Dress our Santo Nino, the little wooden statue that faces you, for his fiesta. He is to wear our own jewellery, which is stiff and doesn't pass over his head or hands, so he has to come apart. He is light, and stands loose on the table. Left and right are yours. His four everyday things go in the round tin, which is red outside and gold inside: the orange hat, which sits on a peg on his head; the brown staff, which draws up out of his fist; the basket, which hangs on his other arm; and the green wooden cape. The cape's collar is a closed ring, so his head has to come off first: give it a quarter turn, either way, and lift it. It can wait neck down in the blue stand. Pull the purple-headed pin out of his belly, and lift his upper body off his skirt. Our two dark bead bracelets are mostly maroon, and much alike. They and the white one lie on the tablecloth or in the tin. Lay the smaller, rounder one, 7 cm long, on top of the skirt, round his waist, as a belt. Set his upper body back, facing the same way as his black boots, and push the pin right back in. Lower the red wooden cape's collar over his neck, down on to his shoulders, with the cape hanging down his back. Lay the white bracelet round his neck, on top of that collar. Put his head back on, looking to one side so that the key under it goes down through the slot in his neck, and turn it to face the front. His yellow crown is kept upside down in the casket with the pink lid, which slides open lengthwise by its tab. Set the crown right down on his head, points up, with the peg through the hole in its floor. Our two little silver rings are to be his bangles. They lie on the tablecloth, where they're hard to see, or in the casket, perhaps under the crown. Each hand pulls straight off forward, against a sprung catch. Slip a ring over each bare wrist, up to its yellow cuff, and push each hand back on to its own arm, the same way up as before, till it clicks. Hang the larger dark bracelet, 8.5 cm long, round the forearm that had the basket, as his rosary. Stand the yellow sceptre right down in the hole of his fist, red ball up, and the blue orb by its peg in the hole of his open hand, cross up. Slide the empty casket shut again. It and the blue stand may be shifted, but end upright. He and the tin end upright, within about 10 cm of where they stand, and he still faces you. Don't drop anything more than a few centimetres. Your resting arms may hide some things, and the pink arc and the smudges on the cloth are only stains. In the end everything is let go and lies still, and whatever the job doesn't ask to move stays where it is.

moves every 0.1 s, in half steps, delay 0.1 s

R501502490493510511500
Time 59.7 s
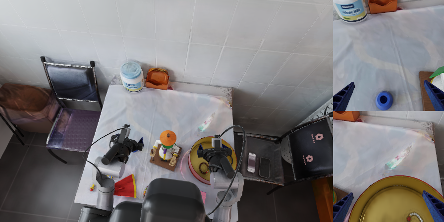C561 R564763347497557582600498505104e562759242 L460764359524557578596500471103e434761256

R500506482486520522500
R500502482485524526500e515494527
R502500482485524526500e529492525
R502502480486522522490
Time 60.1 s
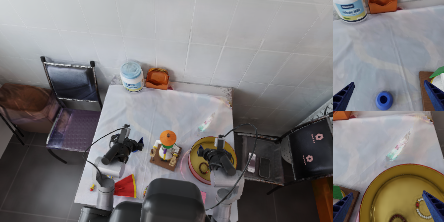C561 R564765342499566575598516488104e562759246 L460764359524557578596500471103e434761256

R498502480486524524490
R498502480486526524495e512492523
R500502484486526524500e526490519
R500504482486524522500
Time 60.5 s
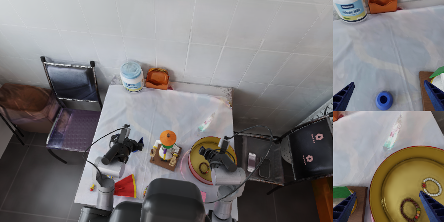C561 R563765338500574568589530467095e566757250 L460764359524557578596500471103e434761256

R498504482486524524500
R500506482486524522500e592470498
R502506482488526521500
R498506482488526521492
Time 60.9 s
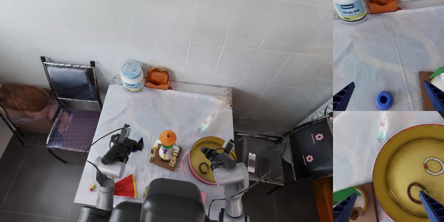C561 R563766334498579561574542447095e579752251 L460764359524557578596500471103e434761256

R496506482488526521492e550474499
R498506484490528519500
R498506484490528519500
R494506485490528521500e528484497
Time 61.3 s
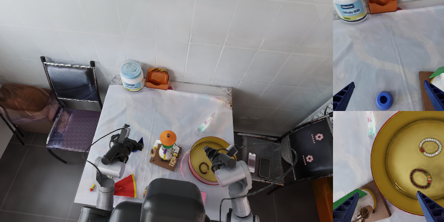C561 R562767331497584555553548430087e586749251 L460764359524557578596500471103e434761256

R496506484490530519500e528484497
R494506485490530519500
R493506487492530519500
R493504489494532517493e516492496
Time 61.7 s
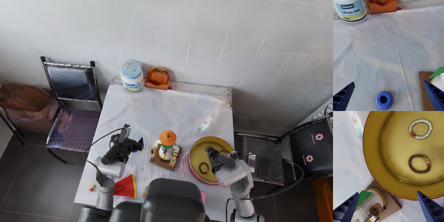C561 R561769328496587550527549417087e589747251 L460764359524557578596500471103e434761256

R491506487494532517493e518488496
R493508489494530515500
R491508491494532515500
R491508493494534515500e515488504
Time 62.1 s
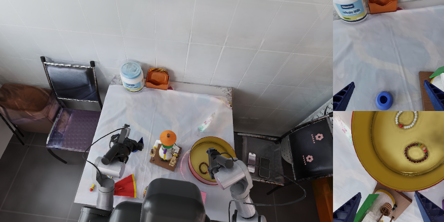C561 R559770326497589546499546411081e591746250 L460764359524557578596500471103e434761256

R495510492493534511500e521484506
R497512494493534511500
R498512496493532511500
R496514498491534511500e518482514
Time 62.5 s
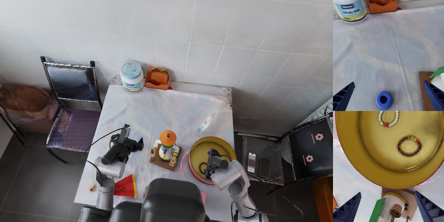C561 R558772325500591542472540413081e593744252 L460764359524557578596500471103e434761256

R500516498491534509500e522478516
R502518498491534507500
R502520500489534507500
R504520502491534507494
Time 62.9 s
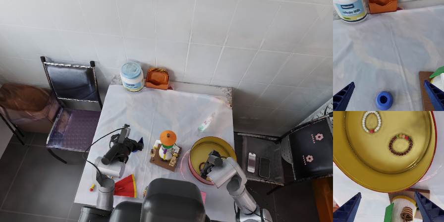C561 R558776325504594535446531422081e594742255 L460764359524557578596500471103e434761256

R504522502491534507494
R504522502489536507500e510482519
R506522501489536507500e510480521
R508522503489534507500
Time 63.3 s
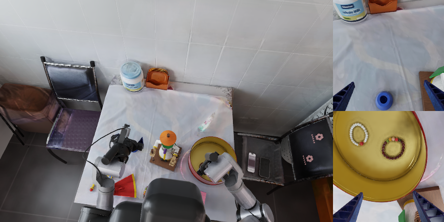C561 R558780325506596526425522437075e595740259 L460764359524557578596500471103e434761256

R506524501489534507500
R504524504489536507500e500490520
R504526504488534505500e500488522
R511526505488534503500
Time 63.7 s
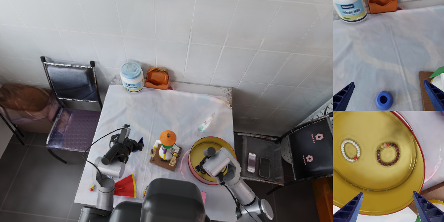C561 R560785326507598517410514458075e594738262 L460764359524557578596500471103e434761256

R508526503486536505500
R507526505487536507500
R507526505487536507500e500488520
R507526505486536505500e502484520
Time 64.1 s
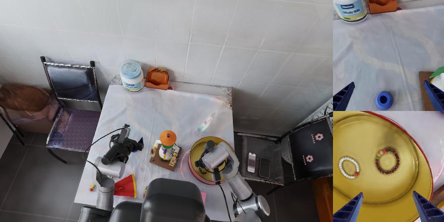C561 R560791327504600506402505483075e592738266 L460764359524557578596500471103e434761256

R513526507488534503500
R509526505488532505500
R505520506488528505500
R505516506492524503500e510478517
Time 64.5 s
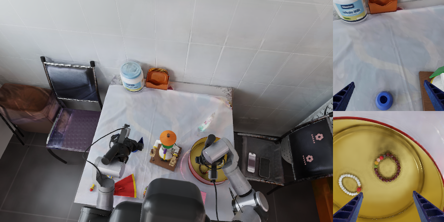C561 R562796328502600496400502505075e591736269 L460764359524557578596500471103e434761256

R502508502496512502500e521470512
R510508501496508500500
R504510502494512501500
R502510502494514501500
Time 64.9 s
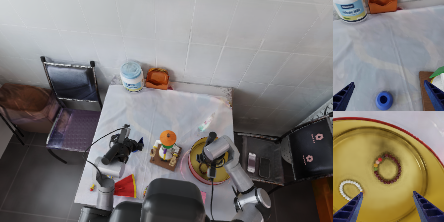C561 R563798328500600493401501515075e593733271 L460764359524557578596500471103e434761256

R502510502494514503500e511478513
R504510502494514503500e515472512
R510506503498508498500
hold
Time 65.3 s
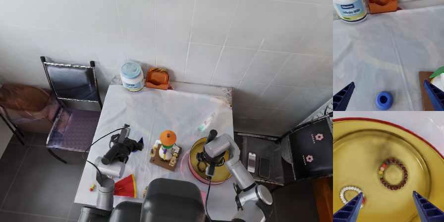C561 R563800329498599490403500523075e593731273 L460764359524557578596500471103e434761256

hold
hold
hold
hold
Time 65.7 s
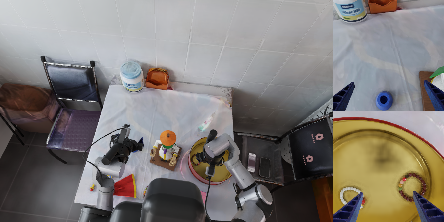C561 R563800329498599490403500523075e593731273 L460764359524557578596500471103e434761256

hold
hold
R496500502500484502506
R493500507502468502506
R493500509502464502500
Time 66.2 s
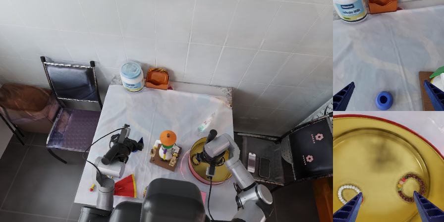C561 R563800330498600491401499512080e594729274 L460764359524557578596500471103e434761256

R491500507502464504500e511476511
R491500507502464504500e513474511
R495500507502464502500
R491500507502464502500
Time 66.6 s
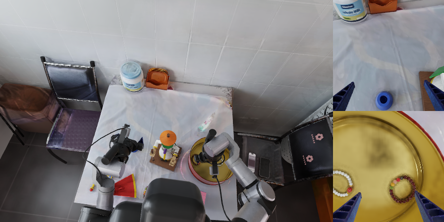C561 R561800331498600492401497484080e595726276 L460764359524557578596500471103e434761256

R493500509502464502500
R491500507502464502500
R491500507502464502500
R491500507502464502506
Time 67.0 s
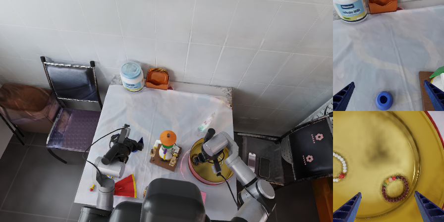C561 R559800333499600494410496457080e594725277 L460764359524557578596500471103e434761256

R491500509502464502506
R491500507502462502500
R489500507502464502500e499486510
R489500507502464502500
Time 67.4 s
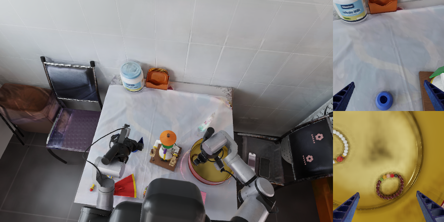C561 R557800334499600495425496434086e594723279 L460764359524557578596500471103e434761256

R493500509502464502500
R491500507502464502500
R491500509502464502500
R487500507502464502500
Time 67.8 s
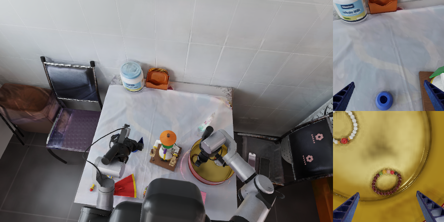C561 R556800336500600497446497416086e593722281 L460764359524557578596500471103e434761256

R487500507502464502500
R490500503502478502500
R492500505502480502500
R491500507502468502500
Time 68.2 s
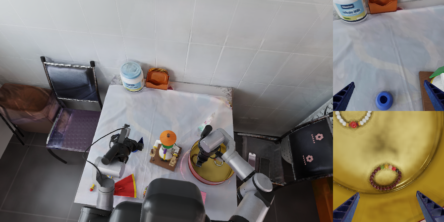C561 R554800337499600499465499406086e592721282 L460764359524557578596500471103e434761256

R492500505500480500500
R490500503502480500500
R488500505502468502500
R490500505502478502500
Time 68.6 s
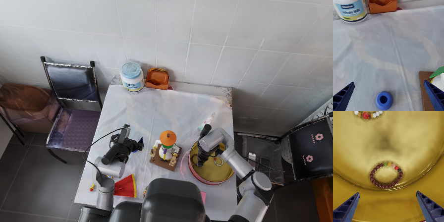C561 R553800339499600500485500401086e591720283 L460764359524557578596500471103e434761256

R494500503
hold
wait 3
R498528498498498502500
R500550500498498504500
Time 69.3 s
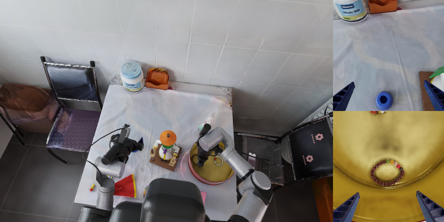C561 R552801339497600501489501401086e591721283 L460764359524557578596500471103e434761256

R506554497498500504500
R506530499
R504524498
R502526502
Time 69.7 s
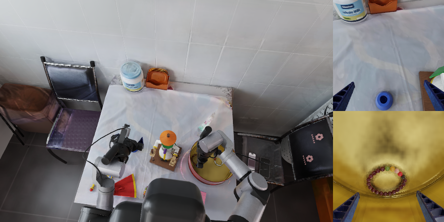C561 R552809339495600501489500401086e589724283 L460764359524557578596500471103e434761256

R502528498
R502522500500500500500
R502514500
R502510500
